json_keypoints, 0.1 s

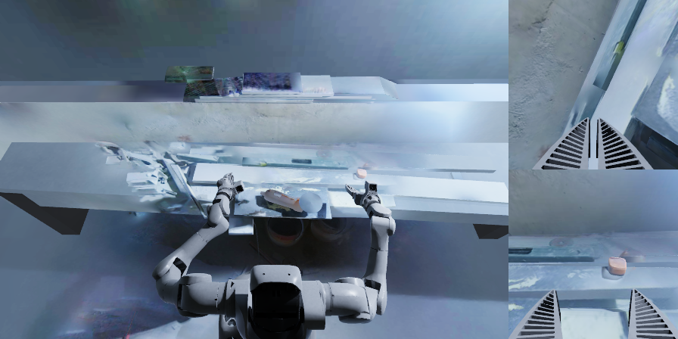R 602 -462 155, 79 -4 -62, -5 -100 0, 103. L 678 195 146, 85 -6 -53, -51 -38 -78, 10. Camera -145 35 1451, 55 2 -83, 1 -100 -2
{"right": {"points": [507.4, -457.3, 229.3, 604.7, -400.0, 155.5, 599.0, -523.0, 155.3]}, "left": {"points": [575.7, 202.6, 208.7, 670.0, 189.8, 134.1, 685.1, 201.0, 157.1]}}

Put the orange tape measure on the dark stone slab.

{"right": {"points": [537.1, -476.1, 224.9, 633.6, -419.9, 149.3, 626.7, -542.6, 149.2]}, "left": {"points": [613.6, 198.3, 202.7, 707.5, 187.2, 127.4, 723.0, 195.5, 151.3]}}
